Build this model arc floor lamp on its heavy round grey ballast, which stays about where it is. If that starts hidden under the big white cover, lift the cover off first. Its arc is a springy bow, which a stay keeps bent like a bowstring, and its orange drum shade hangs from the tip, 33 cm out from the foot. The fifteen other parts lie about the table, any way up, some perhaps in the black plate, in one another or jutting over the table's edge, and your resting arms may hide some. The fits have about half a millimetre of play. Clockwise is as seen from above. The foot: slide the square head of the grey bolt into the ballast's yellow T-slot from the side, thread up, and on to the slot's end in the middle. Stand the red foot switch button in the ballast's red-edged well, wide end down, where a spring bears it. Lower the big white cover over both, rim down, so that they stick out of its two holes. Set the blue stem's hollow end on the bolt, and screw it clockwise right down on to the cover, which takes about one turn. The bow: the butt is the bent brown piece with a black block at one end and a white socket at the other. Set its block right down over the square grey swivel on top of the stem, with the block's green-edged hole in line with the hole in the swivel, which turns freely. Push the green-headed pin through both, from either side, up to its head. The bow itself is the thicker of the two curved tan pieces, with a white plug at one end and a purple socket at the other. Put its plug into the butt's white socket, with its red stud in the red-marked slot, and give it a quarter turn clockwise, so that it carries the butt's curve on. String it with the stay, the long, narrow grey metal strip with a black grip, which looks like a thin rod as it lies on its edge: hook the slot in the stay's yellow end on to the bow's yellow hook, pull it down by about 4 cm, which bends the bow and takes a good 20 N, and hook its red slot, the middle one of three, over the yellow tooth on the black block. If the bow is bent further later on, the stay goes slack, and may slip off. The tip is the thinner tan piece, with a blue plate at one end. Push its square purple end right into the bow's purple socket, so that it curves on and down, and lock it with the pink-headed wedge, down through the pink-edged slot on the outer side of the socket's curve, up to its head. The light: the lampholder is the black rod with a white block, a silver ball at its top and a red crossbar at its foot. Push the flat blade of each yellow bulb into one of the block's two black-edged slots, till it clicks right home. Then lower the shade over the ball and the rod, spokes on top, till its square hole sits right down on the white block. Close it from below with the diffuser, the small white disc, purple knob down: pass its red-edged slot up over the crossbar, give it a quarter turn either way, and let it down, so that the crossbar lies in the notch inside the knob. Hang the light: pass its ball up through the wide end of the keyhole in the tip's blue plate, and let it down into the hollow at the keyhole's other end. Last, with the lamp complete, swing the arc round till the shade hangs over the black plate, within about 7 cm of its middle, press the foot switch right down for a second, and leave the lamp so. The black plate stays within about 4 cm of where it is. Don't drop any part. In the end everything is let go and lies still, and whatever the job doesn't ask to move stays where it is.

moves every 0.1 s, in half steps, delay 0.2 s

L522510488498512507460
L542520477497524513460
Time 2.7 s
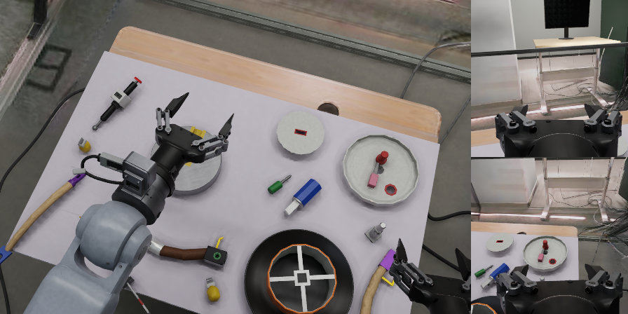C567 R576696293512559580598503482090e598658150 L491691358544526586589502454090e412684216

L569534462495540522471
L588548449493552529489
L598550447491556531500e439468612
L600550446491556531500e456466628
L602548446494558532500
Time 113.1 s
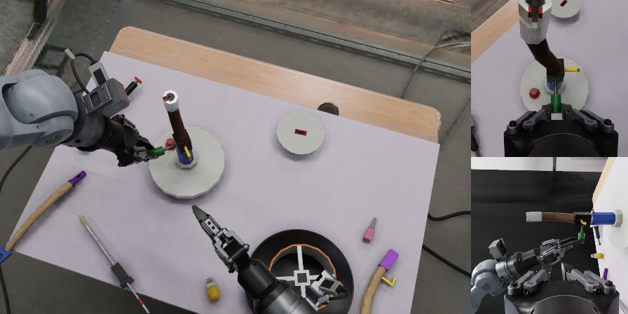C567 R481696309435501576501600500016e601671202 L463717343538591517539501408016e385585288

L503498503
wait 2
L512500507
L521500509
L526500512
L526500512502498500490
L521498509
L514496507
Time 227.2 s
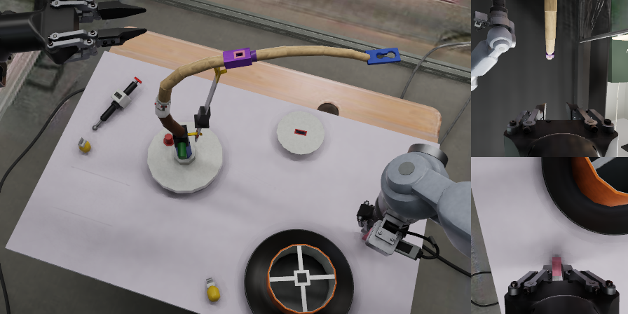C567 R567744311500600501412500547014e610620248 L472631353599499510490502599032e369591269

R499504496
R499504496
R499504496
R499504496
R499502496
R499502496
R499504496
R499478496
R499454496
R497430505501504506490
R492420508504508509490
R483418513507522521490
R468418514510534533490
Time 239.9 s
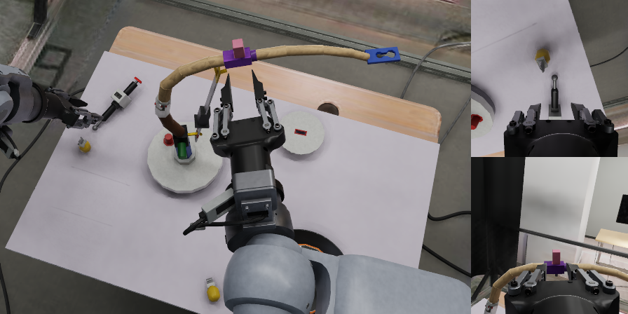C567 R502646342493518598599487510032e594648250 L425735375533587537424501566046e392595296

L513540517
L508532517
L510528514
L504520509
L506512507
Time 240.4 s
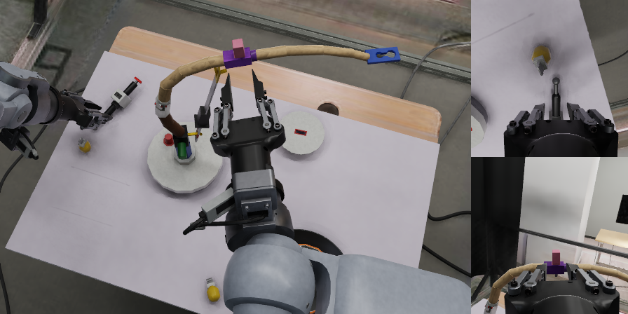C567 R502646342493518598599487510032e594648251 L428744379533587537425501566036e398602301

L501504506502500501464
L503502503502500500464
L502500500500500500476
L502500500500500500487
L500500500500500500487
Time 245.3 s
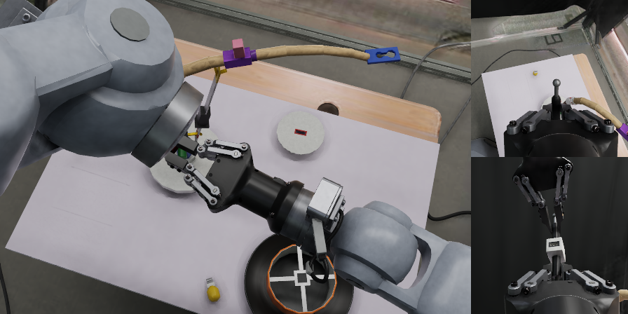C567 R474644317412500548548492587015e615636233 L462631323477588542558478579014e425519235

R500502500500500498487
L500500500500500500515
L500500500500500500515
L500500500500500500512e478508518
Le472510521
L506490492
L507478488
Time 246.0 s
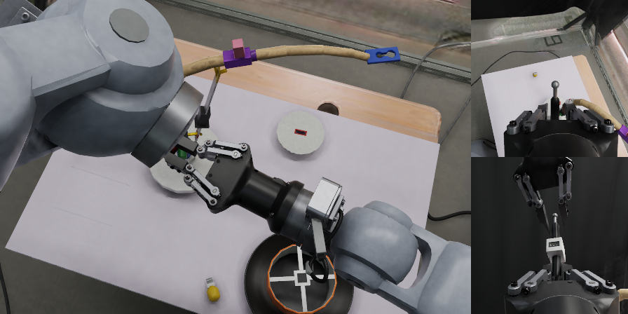C567 R474644317412501548548492588015e615636233 L461631323477588542558477579027e423520235

L511466485
L512460481
L515446476e481504474
L518436471e479506472
R492522502 L515452478498498490523
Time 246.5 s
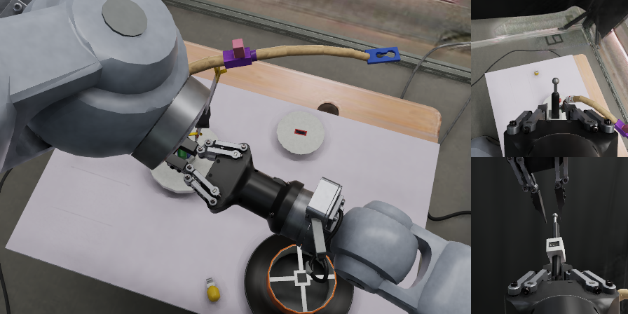C567 R474644317412501548548492588015e615637233 L463623318476588541558479579027e419521232

R484544502 L508474484494492483523
R470588503497500503490 L495504487488482468516
R460616504 L487520491485476456500
R462620503 L481532490482472451500
R468600506e459560502 L481536488482470451500
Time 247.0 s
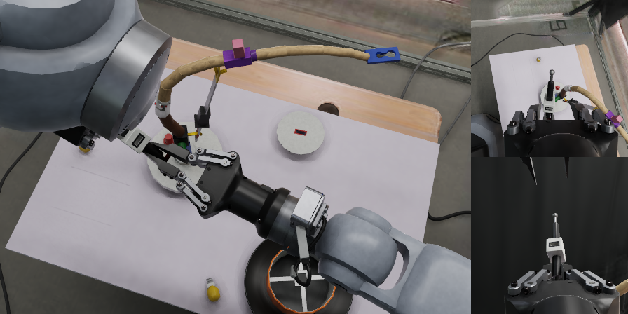C567 R468658317412499548548492588015e611642235 L464618314492594533544473586050e406526229

R485554506e476540496 L478542487483468449500e406566478
R497520503 L478544485485464446500e408576461
R501498504 L475550481487462446500
L475552481487462446500
L476556479487462446500e441584426
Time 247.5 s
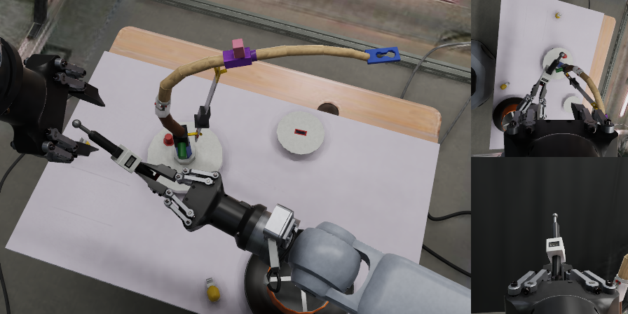C567 R464671318412500548548493588015e605651236 L459628312529592525502474596050e383543223

L475556481487460448500e468564413
L469560483488460450500
L471560484488460450500
L471562484487460448500
L470564487485460448500
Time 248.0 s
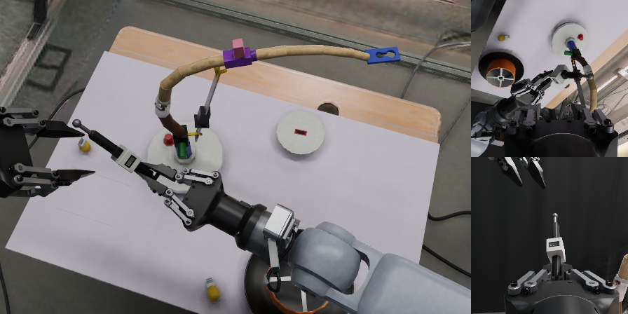C567 R464671318412500548548493588015e605651236 L453642309560573533460492591050e371561207

L470562489483458447500
L469560493485458446500
L467560498483458449500e487514515
L469558501481458447500e480520534
L470558503479460448500
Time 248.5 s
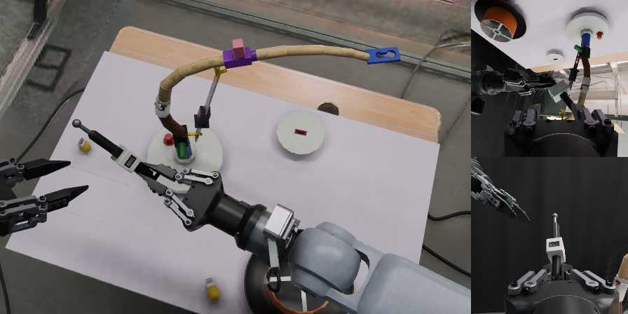C567 R464671318412500548548493588015e605651236 L447656309573545551435527570050e369568201

L471556507479462448500
L472550513479464448500
L475548514477464448500
L476544518475466449500
L480542519475468449500
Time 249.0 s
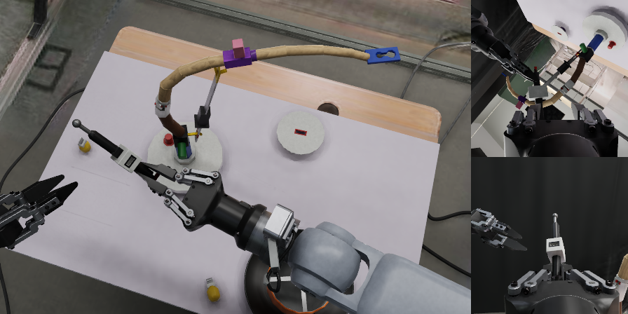C567 R464671318412500548548493588015e605651236 L440668312568521570439570538050e363578212

L479540524475470449500
L481538525474472447500
L482538529472474447500e489546563
L485540531472476447500e494540569
L485542532472480445500
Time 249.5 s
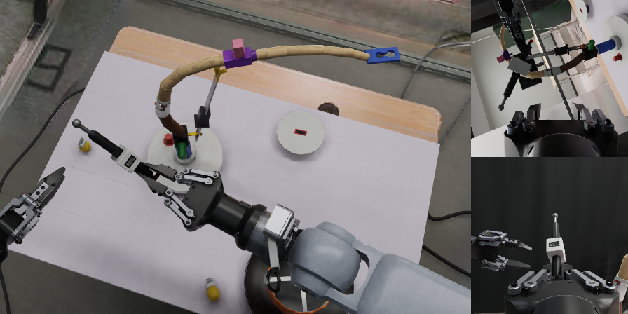C567 R464671318412500548548493588015e605651236 L434676319553509584476597505050e358592225

L484544535470480446500
L480546538470482446500
L482548537470486446500
L479558540469488448500
L477564541468488446500e522518589
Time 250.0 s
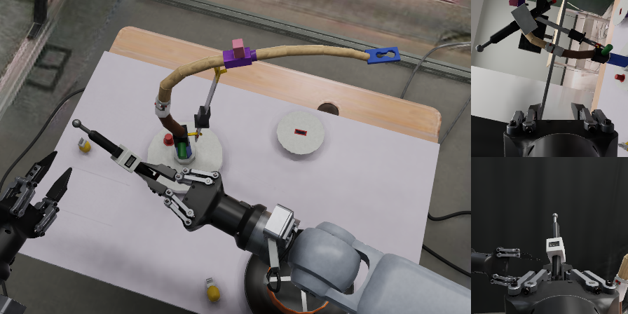C567 R464671318412500548548493588015e605651236 L430687329542509590529593477050e359601243

L477568539469490450500
L478574534471494456500
L473580531471494460500
L470586530470496460500e532534564
L471588526472498464500e505546505
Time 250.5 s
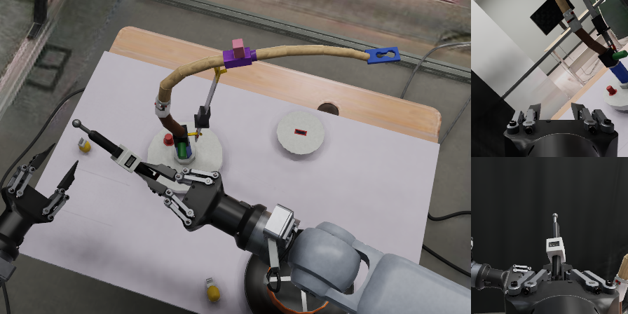C567 R464671318412500548548493588015e605651236 L424704339540516590569560459050e364607261

L470580528473490474500
L474552521483492480500
L479522514496498483500e470548411
L469544516491498473500e468590362
L455576526483494463500e480624344
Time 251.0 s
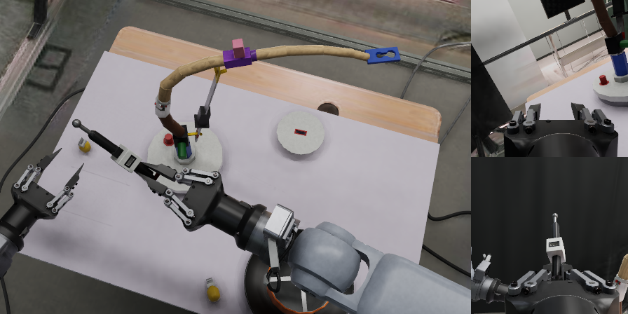C567 R464671318412500548548493588015e605651236 L422719344542523588580537452050e366618261

L429596530474490455500e493640345
L391606535470482454500e506642350
L367592531474480461500e514622367
L373568521483480471500e520594396
L410536510492484485500e513550443
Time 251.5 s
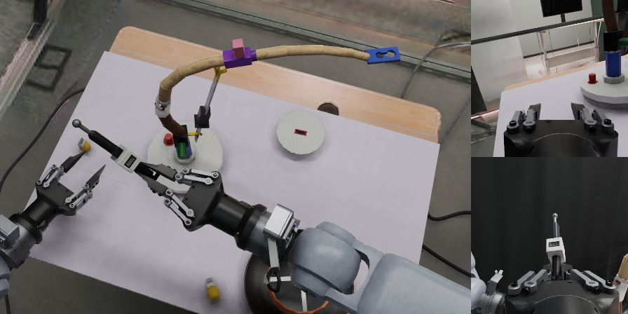C567 R464671318412500548548493588015e605651236 L425734349550525583584508447050e366634248

L460510506498492499500
L495496505
L499498502
hold
hold
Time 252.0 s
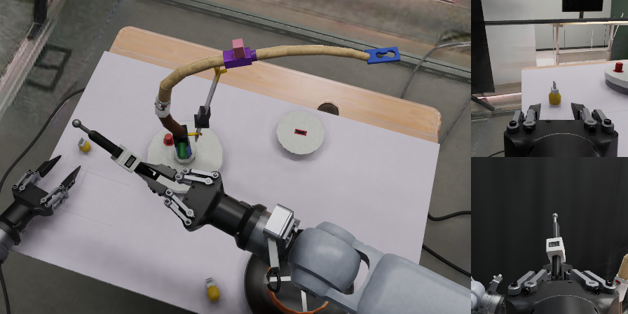C567 R464671318412500548548493588015e605651236 L414739350546525585588501452050e368645238

hold
L507506519500498500494
L517512537500498500494
L525510543
L522510540e528548489
L516510533e527546485
L508504531
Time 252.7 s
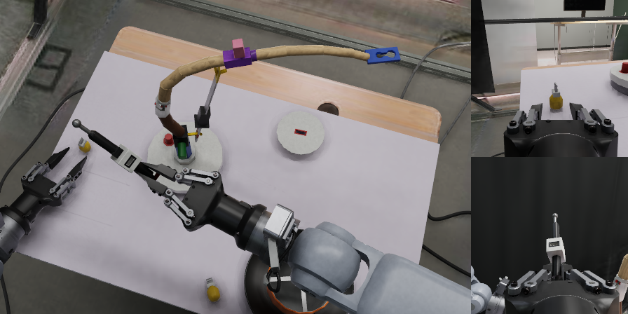C567 R464671318412500548548493588015e605651236 L418742357546526585587501452044e371649239

L503502522
L506500515
L504502507500500500460e512518489
L503502503500500500460e512518483
L496500501500498498468
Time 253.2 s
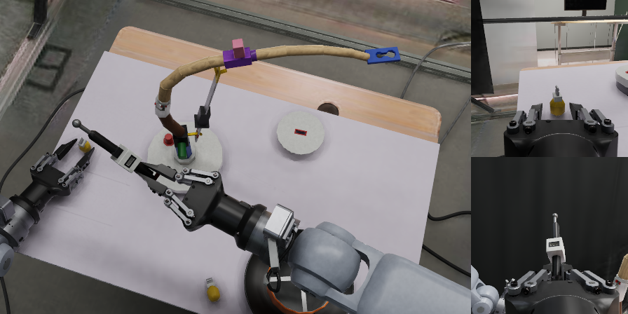C567 R464671318412500548548493588015e605651236 L420743361546526585588501452033e375655238

L496500501500500500478
L500500500500500500478
L500500500500500500478
hold
L500478500
L500456500
L504438499
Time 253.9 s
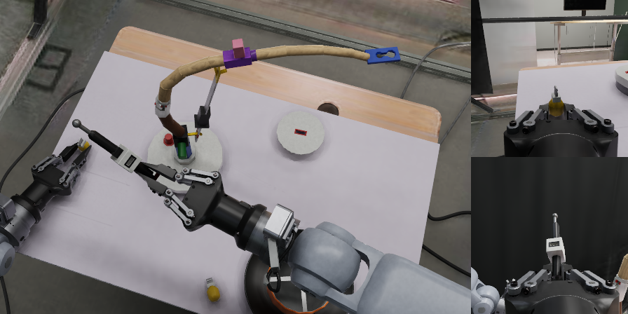C567 R464671318412500548548493588015e605651236 L420742361545526585588501453023e374655235

L509434496502502501490e474462478
L526426481511504510490e474460469
L535416473518504516490
L557404455524508521490
L567398444528508528490
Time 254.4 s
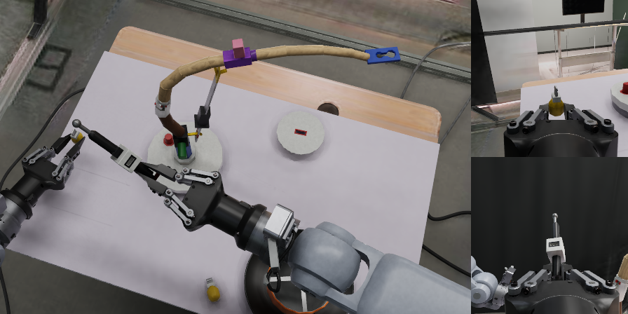C567 R464671318412500548548493588015e605651236 L422725359544523587587511453023e368645230

L575396438528510528490e478448462
L575398436528510528490e485458456
L568396440530508530490
L571396439530508530490
L569400444529508526490
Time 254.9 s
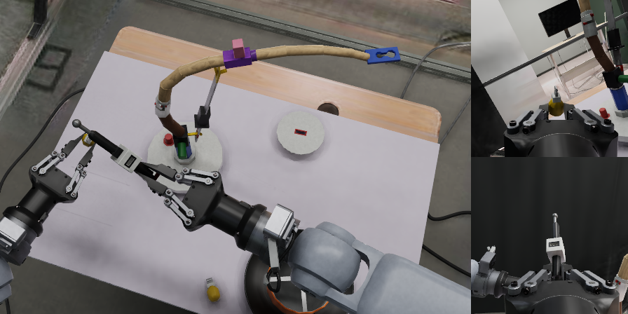C567 R464671318412500548548493588015e605651236 L438699344545513588575548455023e362631223

L565406445525508525490
L550424453517506518490
L546436460513504509490e500480473
L530458472507502504490e502492475
L519470479
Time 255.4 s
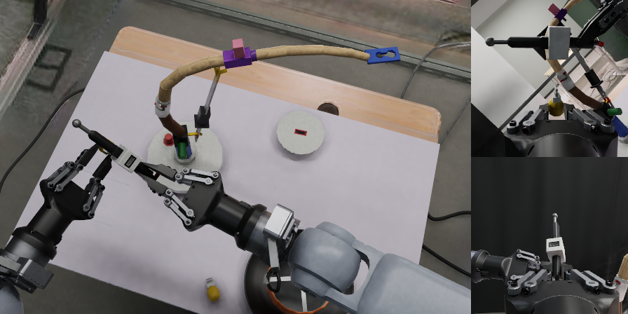C567 R464671318412500548548493588015e605651236 L452679332548504588561571463023e360622218

L510484489
L505492497
hold
hold
hold
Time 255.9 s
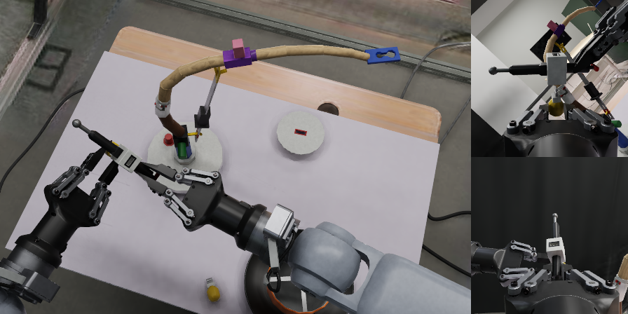C567 R464671318412500548548493588015e605651236 L455675329548503588561571464023e360621215

hold
L501498498499500502490
L503496497
L505492497499500502490
L505492495
L505492495
L503494497
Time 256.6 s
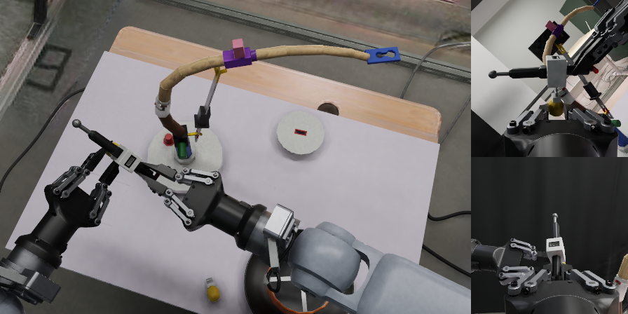C567 R464671318412500548548493588015e605651236 L455674328548505588559572463023e360620215

L503494497
L505494495
L505494495
L503494497
L503496497
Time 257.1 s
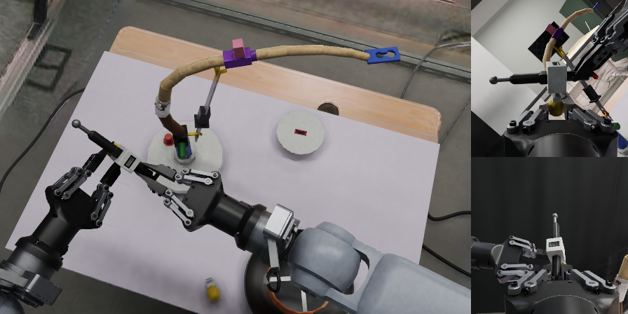C567 R464671318412500548548493588015e605651236 L456672327548506588559572463023e359619214

hold
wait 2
L501496498
L503494495499498502490
L505492495
L509490494
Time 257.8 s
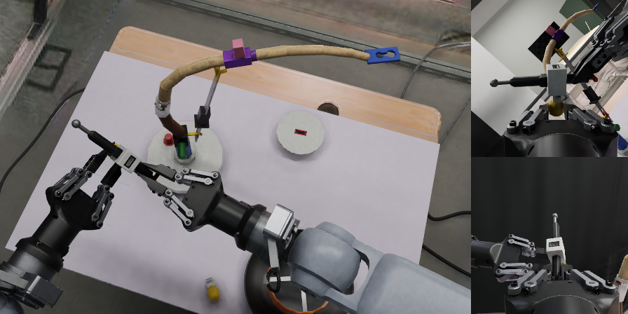C567 R464671318412500548548493588015e605651236 L456672327547506588559572463023e360619214

L507492496
L507492496
L507492496
L507494496
L508494498
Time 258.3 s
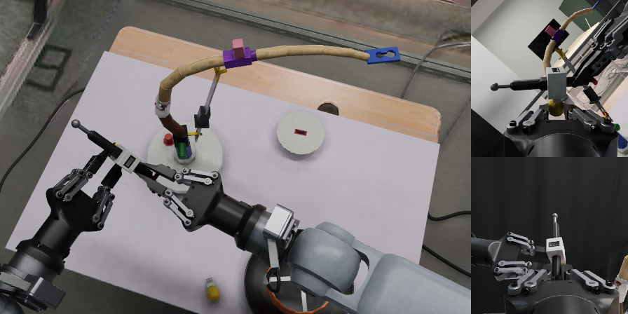C567 R464670318412500548548493588015e605651236 L457671326546507588558572463023e360618213

L508494498
L508494498
L508494498
L508494498
L507494496
L507494496
L507494496
L507494496
L507494496
L507494496
L507494496
L507492496
L509490496
L511488495
L511488495
L511488495
L511490495
L511490495
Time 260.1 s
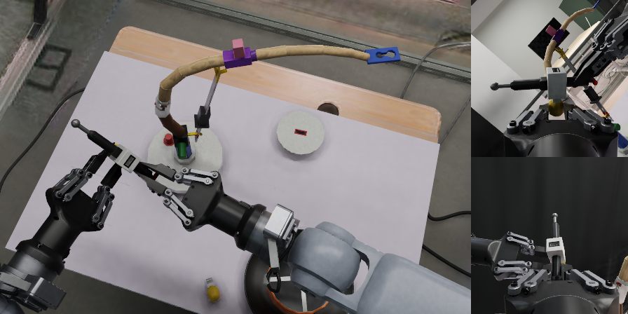C567 R464670318412499548548493588015e605651236 L457670326546508589558573464023e360618212

L511490495
L511490495
L511490495
L511490495
L511490495
L511490495
L511490495
L511490495
L511490495
L511490495
L507494496
L501498498
R500504500 L501498498501504498518
R502504500 L502498500502502500518
R502504501 L500500500502500500514
R497496495 L492506502
R494494493 L485506491
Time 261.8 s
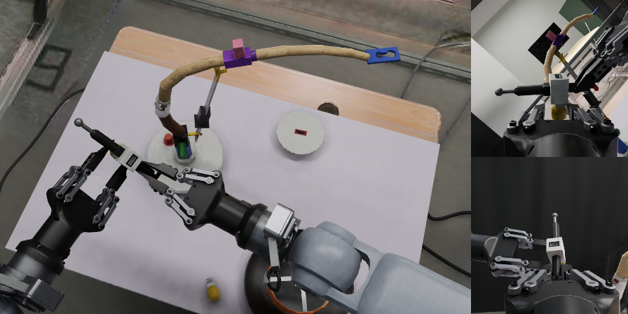C567 R465671319413501549548493587015e605651236 L458669326548505588559572463039e360617211

R494494493 L481506482
R494494493 L471504466
R494494493 L464502453
R512494505 L453512450492496500511
R529494518 L447518453485494498511
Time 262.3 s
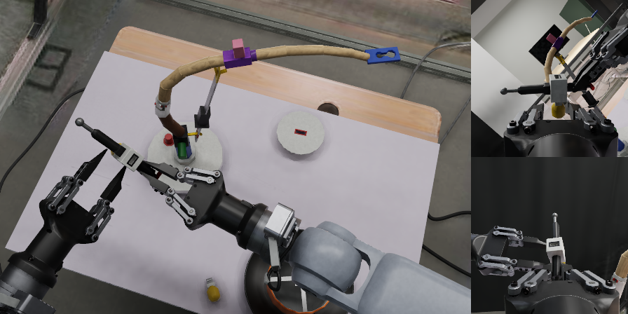C567 R465671319413501549549493587015e605651235 L455668318548505587559572463039e361613206

R555494538 L450528473478492493508
R565492546 L457536492470490489500e511470468
R570494551 L463538509468490489500e508484482
R568494551 L466538519468488489500
R551494539 L467546525462488489500
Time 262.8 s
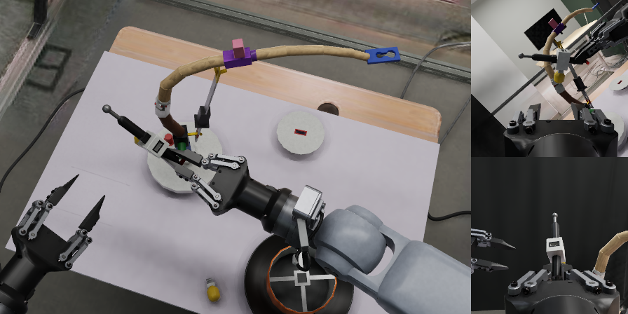C567 R477671326412501548547494588015e608648234 L445675313544520587568556453050e363603197

R535492526e504500493 L467556527456488488500
R515492509e501504494 L467570533451486492500e493518520
R505496503 L467584535443484494500e487534538
R497498497 L473592531443480502500
R497496497 L481598523445480510500
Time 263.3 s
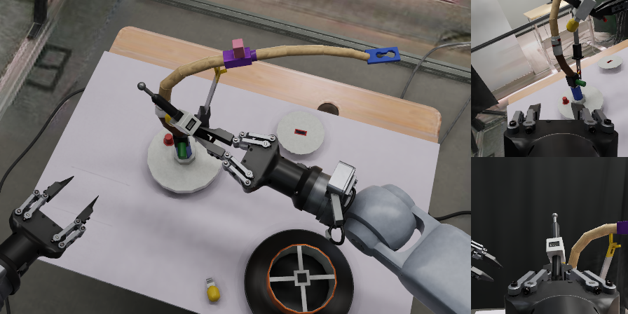C567 R485671332412500548548493587015e610646233 L438693318537554575579523444050e361604204

R497496497 L497586503458478512500
R497496497 L503574489469476518500
R500498498 L520564462473476517500
R500498498 L530552455479476515500
L544544444481474513500
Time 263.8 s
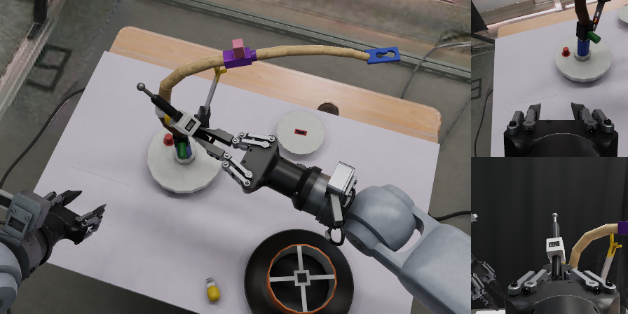C567 R485671332412500548548493588015e610646233 L438714318514581556589514457050e362608238

L548538437483472513500e646416800
L560534427480468511500e666476739
L585536419476466504500
L603530431474462494500
L613528439470460489500
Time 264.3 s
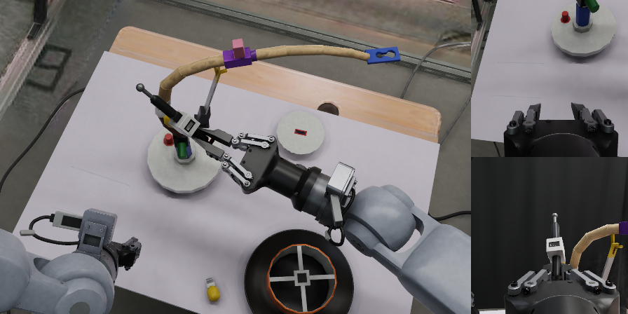C567 R484671332412500548548493588015e610646233 L452723301492591541598515485050e387601291

L618526450469460485500
L621528458469460483500e565550531
L605526468471464484500e546548518
L589522478476470485500
L560516485483478490500
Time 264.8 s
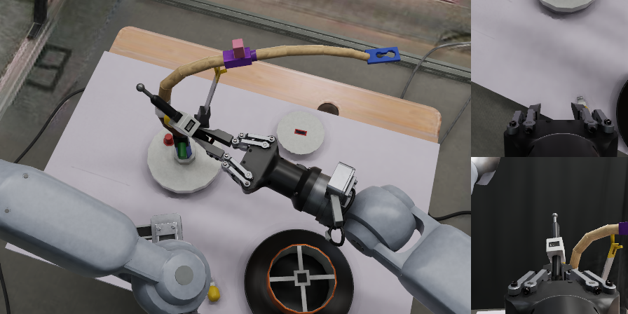C567 R484671332412500548548493588015e610646233 L480730285495599510598503518050e407613305

L540512494488484495500
L518508500493492498500
L505504505e497516495
Le495512495
hold
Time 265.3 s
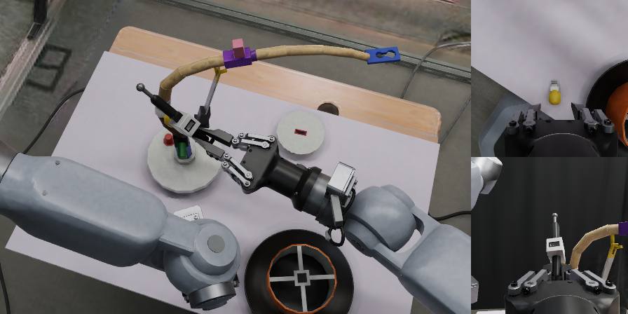C567 R484671332412500548548493588015e610646233 L489732282500600501596500528050e410620306

L499502504
L499502504
L499502504
L499502502
L499502502
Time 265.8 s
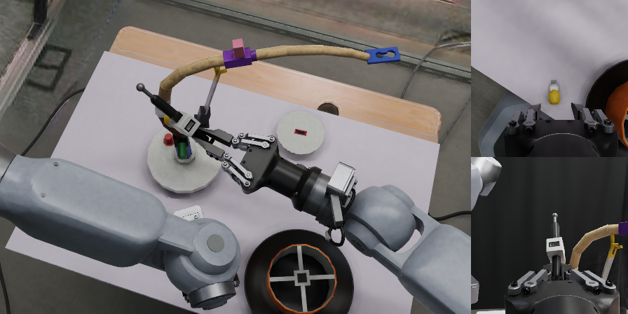C567 R484671332412500548548493588015e610646233 L489732282500600500596500529050e409620305

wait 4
L500500500502514500500
L500500502501528498500
L498500500502548493500
L499500504504562491500
L494500501502564493500
L497500503504566493500e509450510
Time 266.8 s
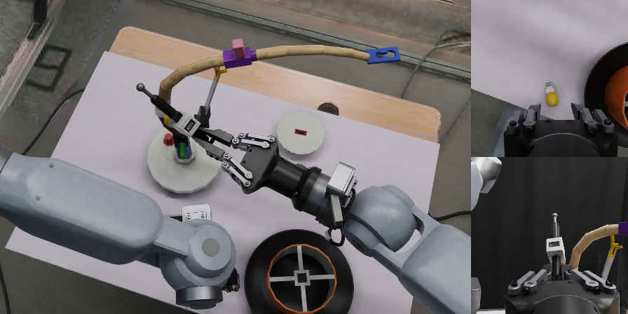C567 R484671332412500548548493588015e610646233 L490733282505600501600495496050e409617306

L497500503504566493500e513444511
L494500501505568495500
L495500503502566493500
L496500501502566493500
L494500508504566493500e509460504
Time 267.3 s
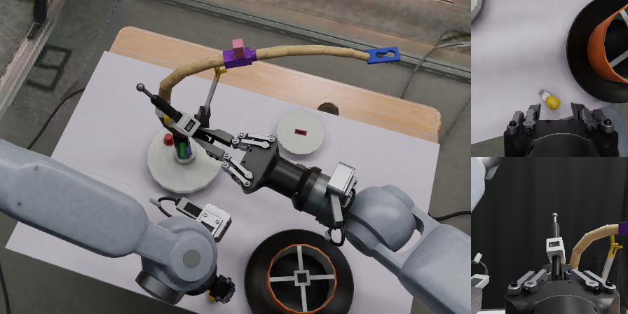C567 R484671332412500548548493588015e610646233 L491732282513599498577489438050e410606307

L495500503502566493500e518452506
L491500506505566495500
L493502506505566495500
L495502503502566493500e546444511
L495500505502564493500e565430515
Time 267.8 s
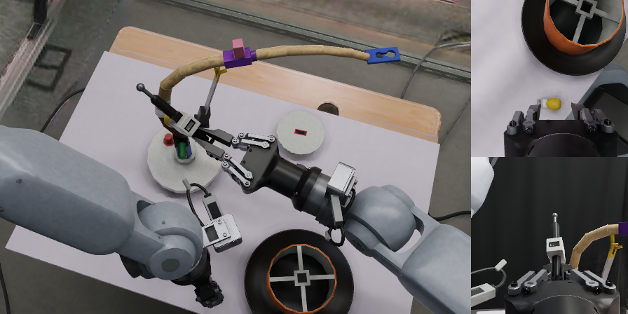C567 R484671332412500548548493588015e610646233 L490732282517598492525488404050e414597308

L490500511507566494500
L490502509505566495500
L493502506502566493500e561456506
L494500508504566493500e561458504
L490500509505568495500
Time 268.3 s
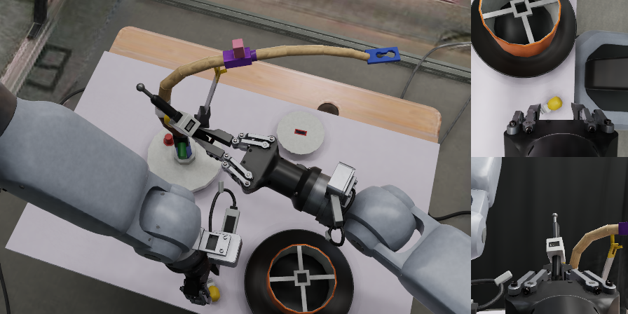C567 R484671332412500548548493588015e610646233 L490732281518597483463491407050e427585310

L493502506504566493500
L496502507504566493500
L491500504503564495500
L494500508503556495500
L493500506503546495500e518496500
